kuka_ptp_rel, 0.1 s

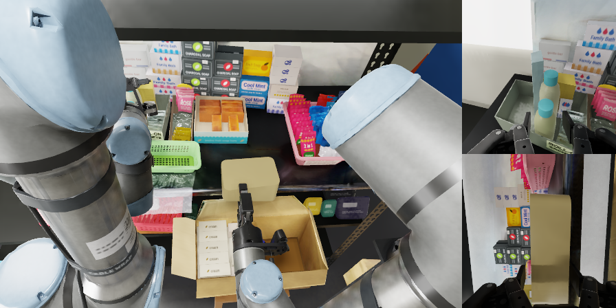R joints 22 -131 -121 -109 24 270, 241 8 24, 100 -4 1, 1 0 -100, 63. L joints -94 -96 -156 41 105 -10, 435 304 174, 84 20 -50, 23 -97 0, 47. Camera -175 125 725, 62 -11 -78, -11 -99 6

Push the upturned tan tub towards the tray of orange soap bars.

R: PTP_REL {A1 0.80, A2 -0.05, A3 0.17, A4 -0.09, A5 0.80, A6 -0.02}
R: GRIP(62.9)
L: GRIP(46.3)
